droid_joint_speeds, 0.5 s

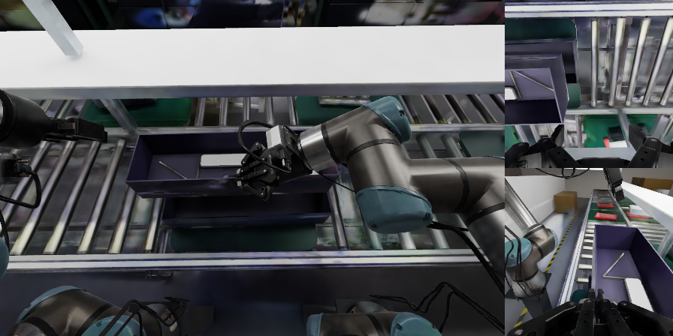R joints 91 -113 124 -99 -35 85, 309 58 332, -3 81 -58, 100 7 5, 5. L joints 70 -127 113 -102 -80 -17, 369 356 415, 47 1 -88, 0 100 1, 88. Camera 90 15 767, 50 0 -87, -1 -100 -1

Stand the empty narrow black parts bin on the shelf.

[0.00, 0.00, 0.00, 0.00, 0.00, 0.00, 1.00, 0.02, -0.01, -0.01, -0.01, 0.00, 0.02, 0.00]
